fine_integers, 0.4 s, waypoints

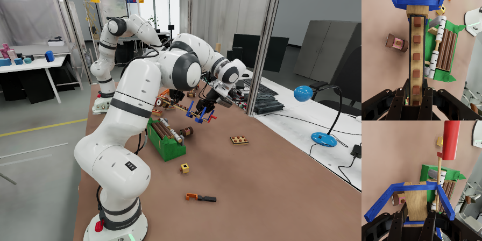R 467 -141 193, -57 14 -81, -80 -29 52, 42. L 385 46 188, -43 -34 -84, -77 -35 54, 32. Camera 53 -936 716, 30 79 -53, 93 -36 0
46660,-14121,19293,21846,-16954,-8262,4246,38532,4570,18794,22016,-13574,-2695,3194

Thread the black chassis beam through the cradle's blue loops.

46513,-13735,19304,21919,-16982,-8366,436,38842,3752,18753,22113,-13598,-2801,24
